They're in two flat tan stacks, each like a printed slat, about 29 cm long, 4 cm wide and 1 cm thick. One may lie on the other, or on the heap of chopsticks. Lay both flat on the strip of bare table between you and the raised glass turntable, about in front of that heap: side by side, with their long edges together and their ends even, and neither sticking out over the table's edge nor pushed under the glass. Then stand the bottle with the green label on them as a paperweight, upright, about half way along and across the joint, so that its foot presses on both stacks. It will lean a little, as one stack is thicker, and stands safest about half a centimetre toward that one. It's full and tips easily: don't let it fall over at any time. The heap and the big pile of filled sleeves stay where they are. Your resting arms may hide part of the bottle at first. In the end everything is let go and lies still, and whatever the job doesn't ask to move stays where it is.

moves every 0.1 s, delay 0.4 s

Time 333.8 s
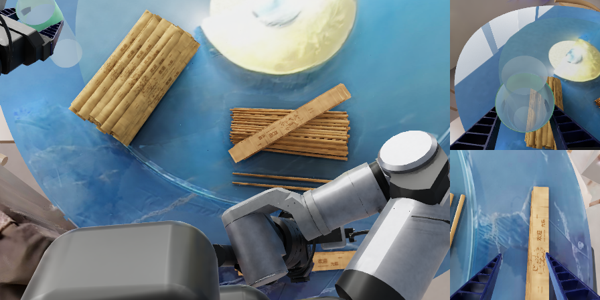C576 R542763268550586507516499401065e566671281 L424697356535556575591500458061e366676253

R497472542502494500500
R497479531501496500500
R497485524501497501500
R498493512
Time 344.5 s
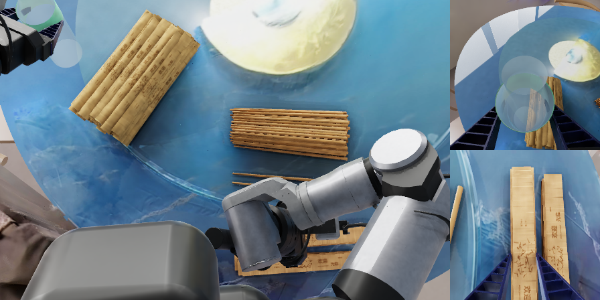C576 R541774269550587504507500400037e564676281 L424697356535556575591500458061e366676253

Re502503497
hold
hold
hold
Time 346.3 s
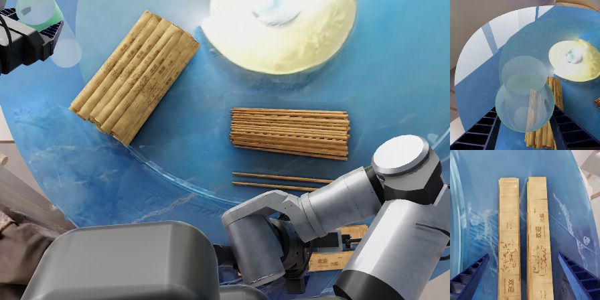C576 R542772263550587504507500400102e565678279 L424697356535556575591500458061e366676253

R500505499500500499471
R499502499500500500471e501504497
R500501499500500500484e503503496
hold
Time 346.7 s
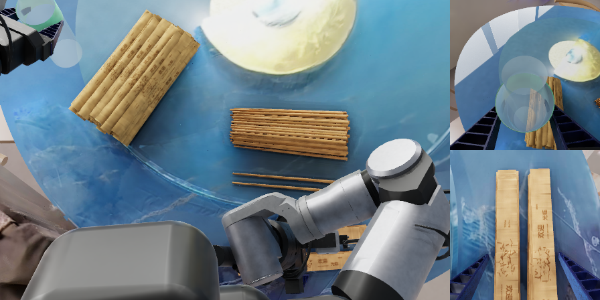C576 R542777262550587504507500400102e564681278 L424697356535556575591500458061e366676253

hold
hold
R500500500500500500514
R500500500500500500509
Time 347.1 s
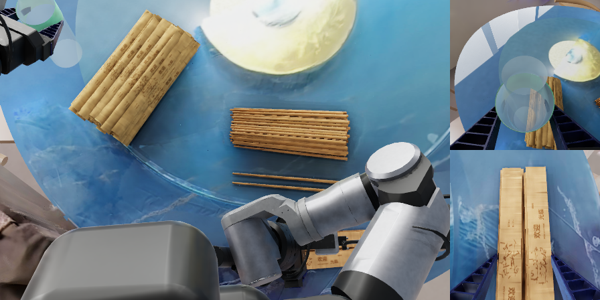C576 R542777262550586504507500400077e564682278 L424697356535556575591500458061e366676253

hold
hold
hold
hold
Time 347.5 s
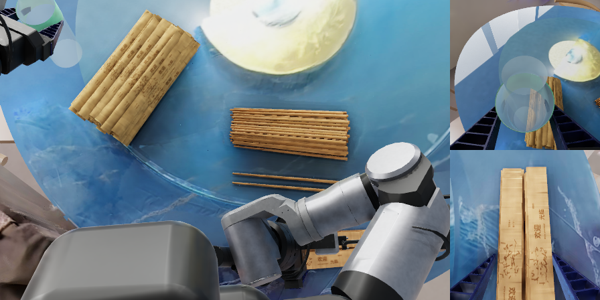C576 R542777262550586504507500400087e564682278 L424697356535556575591500458061e366676253

R501486500500500500505
R502471501500500501505
R513465512500500503500
R523465519500500504500
R531466525501500505500
R533468527501500506500
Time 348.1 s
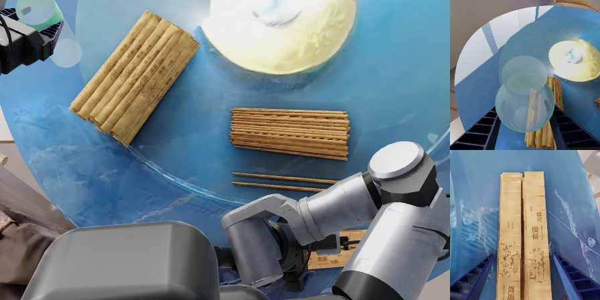C576 R543772262550587503507500400090e568677277 L424697356535556575591500458061e366676253

R535468528501501505500
R535469528501501505500
R536469529501501505500
R536468529501501505500
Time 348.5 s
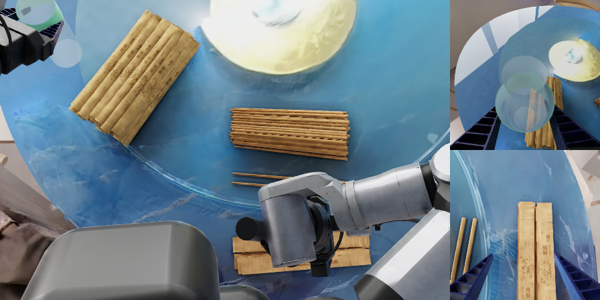C576 R555758272544590503508499400091e581658270 L424697356535556575591500458061e366676253

R536468530502501506500
R536469530502501505500
R536469529501502505500
R534470528501501505500
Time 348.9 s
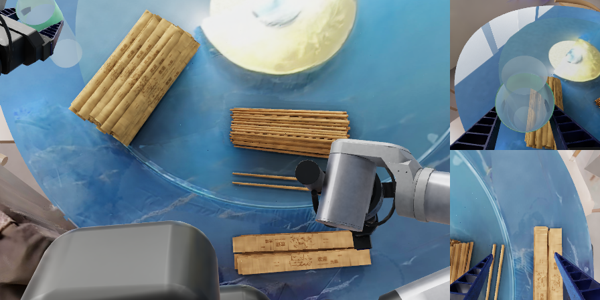C576 R569745283536593502508498400091e591640255 L424697356535556575591500458061e366676253

R528477523502501503500
R519483516501502502500
R509491507
R503496503
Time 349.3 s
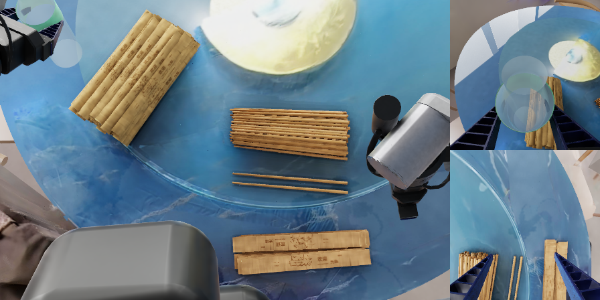C576 R584733295528596502509499400091e594632245 L424697356535556575591500458061e366676253

R499499499
hold
L507502499500501500490e502502501
L529510495499506498490e508506507
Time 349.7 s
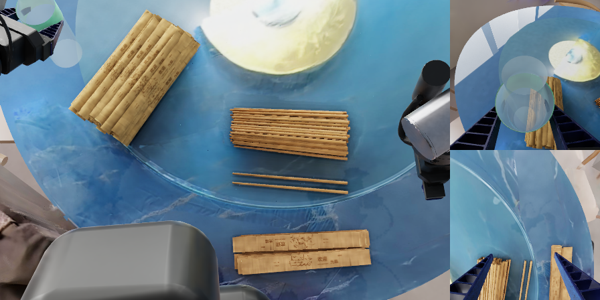C576 R588729299527596502507500400091e594631244 L424697356535556575591500458061e367676253

L560520488498513497490e516511514
L587527479497519496490e525514520
L607529466497523495490e533515524
L622530449497527495490e541516526
L628529430497531496490e547514526
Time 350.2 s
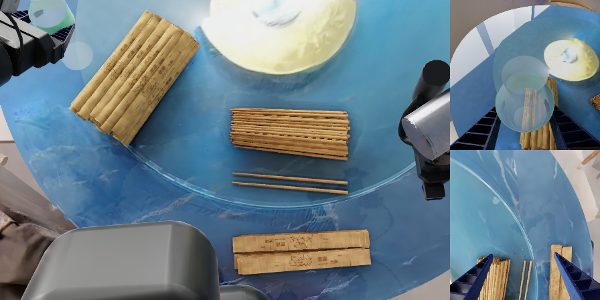C576 R588729299527596502507500400091e594631243 L437701354543556571586498450061e371678256

L624527413498532497490e551510524
L614525399499533498490e553507521
L598524390500533500490e553504517
L577523389501531500490e551501512
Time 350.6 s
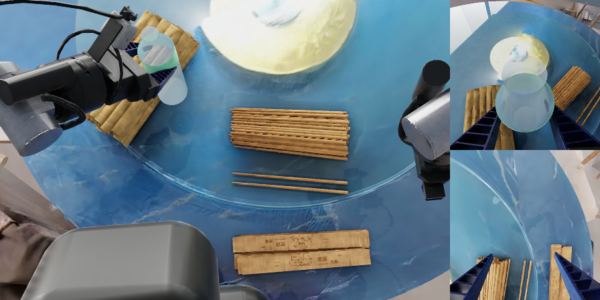C576 R588729299526596502507500400091e594631243 L487713335570555546561489421061e386684266

L556522396502528501490e544499508
L537521411502523502490e538498505
L522517432501517501490e528498502
L510511460501510501490e516499501
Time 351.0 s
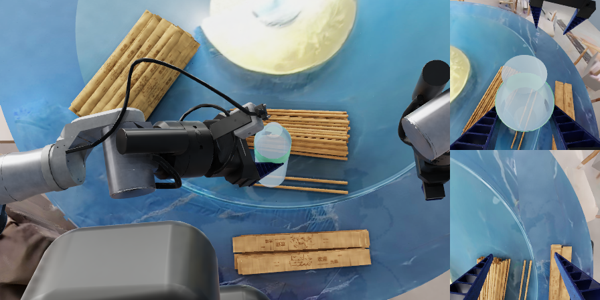C576 R588729299526596502507500400091e594631243 L531723292585553509518488402061e406687274

L503505486501504501490e506500500
L501501497
hold
hold
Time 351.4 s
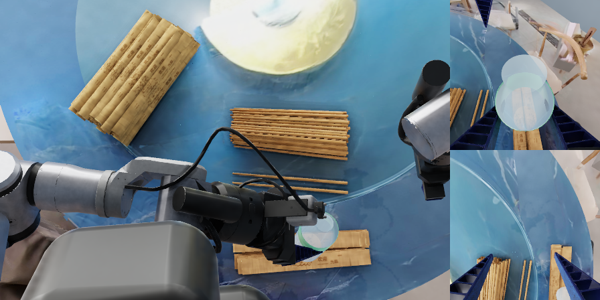C576 R588729299526596502507500400091e594631243 L542730264583554488493490401061e419686276

hold
hold
L500504499
L500508500
